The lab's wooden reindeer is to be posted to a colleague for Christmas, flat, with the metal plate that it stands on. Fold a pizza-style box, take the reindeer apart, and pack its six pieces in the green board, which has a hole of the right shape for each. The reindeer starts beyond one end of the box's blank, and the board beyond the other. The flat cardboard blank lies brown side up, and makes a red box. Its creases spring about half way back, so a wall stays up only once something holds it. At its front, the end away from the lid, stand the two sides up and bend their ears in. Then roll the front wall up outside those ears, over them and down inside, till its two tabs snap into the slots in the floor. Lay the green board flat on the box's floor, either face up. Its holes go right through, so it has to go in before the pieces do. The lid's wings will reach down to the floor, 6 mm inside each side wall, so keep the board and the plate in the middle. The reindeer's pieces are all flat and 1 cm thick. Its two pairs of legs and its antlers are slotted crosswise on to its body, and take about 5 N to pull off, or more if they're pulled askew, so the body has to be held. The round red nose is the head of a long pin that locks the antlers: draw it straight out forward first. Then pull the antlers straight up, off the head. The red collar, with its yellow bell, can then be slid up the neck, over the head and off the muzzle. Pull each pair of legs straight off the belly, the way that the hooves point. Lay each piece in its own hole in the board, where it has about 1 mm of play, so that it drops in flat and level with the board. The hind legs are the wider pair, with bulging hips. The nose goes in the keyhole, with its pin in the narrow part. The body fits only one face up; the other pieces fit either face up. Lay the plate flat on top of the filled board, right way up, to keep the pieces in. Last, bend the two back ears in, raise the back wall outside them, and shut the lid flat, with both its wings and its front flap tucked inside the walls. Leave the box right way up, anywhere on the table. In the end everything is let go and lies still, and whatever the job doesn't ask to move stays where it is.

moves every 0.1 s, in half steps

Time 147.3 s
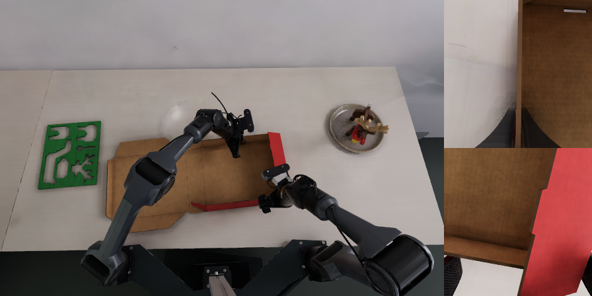C568 R552730300496599512594500533100 L525738354550587504513497401003

L512492502501494496498
L512492502501494496498
L512492502499494496498
L512492502499494496498
L512490502499494496498
R502500498500498500500 L512494502499494496498
R503500496500496500500 L512496502499494496498
R503502496500492500500 L512500502499494496498
R503502494500490500500 L512502502499494496498
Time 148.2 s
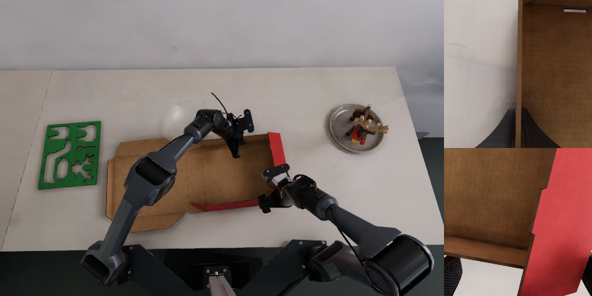C568 R552730300496599512594500533100 L525738354550587504513498401003

R499502494500490500500 L512502502499494496498
R493502493500492500500 L512500502497492495498
R491502494 L512500502497490495498
R489502494 L512500502495490495498
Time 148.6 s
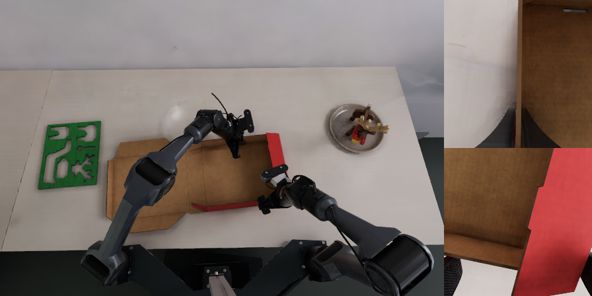C568 R551730300496599512593500536100 L525739353550587504513497401003

R487502496 L511500504495488495498
R486502498 L511498504495486495498
R486502498 L511498506493484495498
R486502498 L511498506493484495498
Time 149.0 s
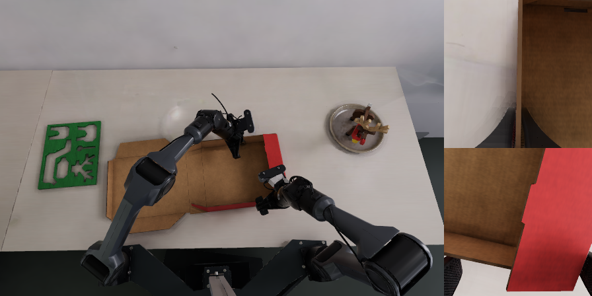C568 R549730300496599512593499537100 L525739353550587504513497401003

R488502498 L511496506493484495498
R490502498 L511496506493484495498
R492502499 L511496506493484495498
R492502501 L511496506493484495498
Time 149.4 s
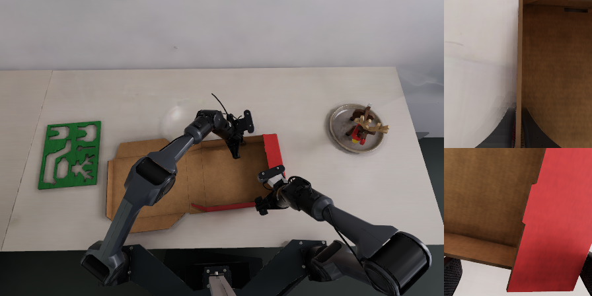C568 R549730299497599512593499536100 L525739353550587503513497401003

R492502501 L513494506495484495498
R492502501 L511494506493484495498
R492502501 L511494506493484495498
R492502499 L513494506495484495498
R492502501 L513494506495484495498
R492502501 L513494506495484495498
R494502501 L513494506495484493498
R494502501 L513494506495484493498
R494502499 L513494506495484495498
R494502501 L513494506495484495498
R494502501 L513494506495484495498
R494502499500496502500 L513494506495484495498
R494502497500492502500 L513494506495484495498
R495502495500488502500 L513494506495484495498
R497502495500486502500 L513494506495484493498
R497502495500486502500 L513494506495486493498
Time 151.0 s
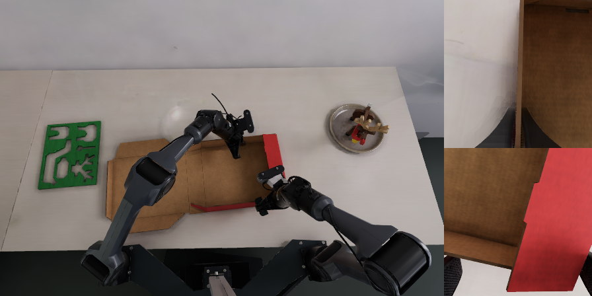C568 R549730299497599512592498538100 L525739353549587503514496401003

R495502495499490504500 L511494506495486495498
R494502497499492504500 L511494506495486495498
R494502497501492504500 L511494506497488495498
R494502497502492502500 L513494506497488493498
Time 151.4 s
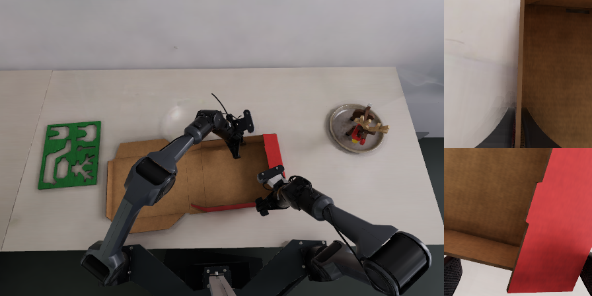C568 R549730299496599511592499539100 L525739353549587503514496401003

R494500497502492502500 L513494506497488493498
R492500497502494502500 L511494506497488495498
R494500497502492502500 L511494506497488495498
R494500497502494502500 L511494506497488493498
R494502497502494502500 L513494506497488493498
R492502497502494502500 L511494506497488495498
R492502497502494502500 L511494506497488495498
R494502497502494502500 L511494506497488495498
R495500495502488502500 L513494506497488493498
R495500493502484502500 L511494506497488493498
R496502491502480502500 L511494506497488495498
R496500491501478504500 L511494506497488495498
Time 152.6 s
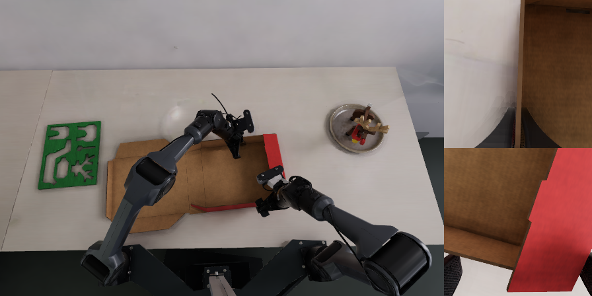C568 R550730299497599511590498543100 L525739353549587503515496401003

R494500491501482504500 L511494506497488493498
R493500493501486504500 L513494506497488493498
R493500495501490504500 L513494506497488495498
R493500495501490504500 L513494506497488495498
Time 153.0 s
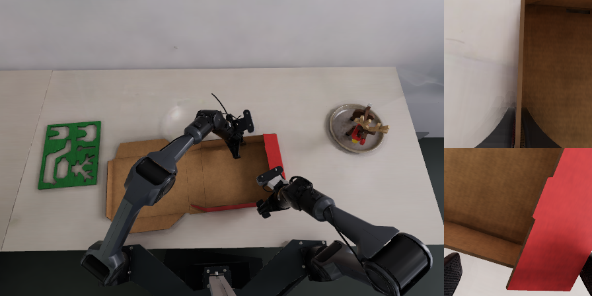C568 R550730298496599511589498546100 L525739353549587503515496401003

R493500495501492504500 L513494506497488493498
R493500495501492504500 L513494506497488493498
R493500495501492504500 L513494506497488495498
R493500495501492504500 L511494506497488493498
R493500495501492504500 L513494506497488493498
R493500495501492504500 L513494506497488493498
R493500495501492504500 L513494506497488493498
R493500495501492504500 L513494506497488493498
R493500495501492504500 L513494506497488495498
R491496496500494514500 L513494506497488495498
R491490496496494524500 L511494506497486493498
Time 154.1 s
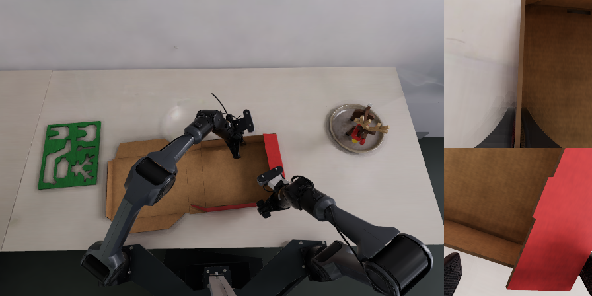C568 R550730298494599510589501546100 L525739353549587503515495401003

R491488496494494532500 L511494506497486493497
R491486496496496536500 L511494506497484495497
R489486496496496536500 L511494506497484495497
R487484494496496536500 L511494506497486495497
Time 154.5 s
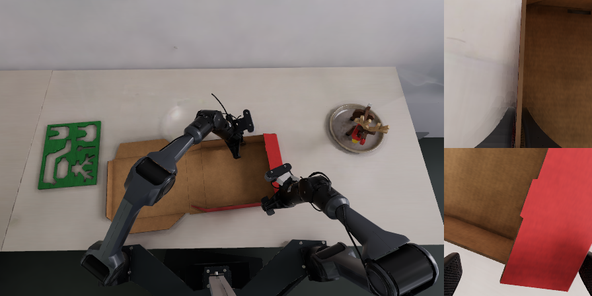C568 R550728299477597506588518544100 L525739353549587504516495401003

R489486496494498535492 L511494506497486495497
R491486496494502535492 L513494504499488494497
R491486496493506537490 L513494504499488494497
R489486494491508539494 L514494502497488495497
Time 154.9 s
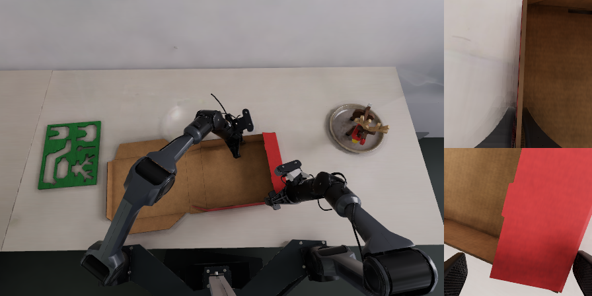C568 R551727302462592508587533537090 L525739354549587505518496402003

R488486490491510541492 L514494500497490495497
R486486485488510545494 L515494497497492495497
R485488483487508540490 L515494497497494495497
R483490479487504538492 L515494497497494495497
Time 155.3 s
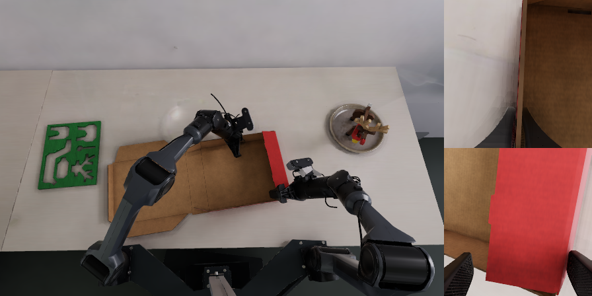C568 R553726305449585512584547527079 L525739355550587506521495402003

R482492476485504536489 L515494495497496495497
R480492474485506538492 L515494495
R480490474485510540490 L515494495
R478490474486512542493 L515494495
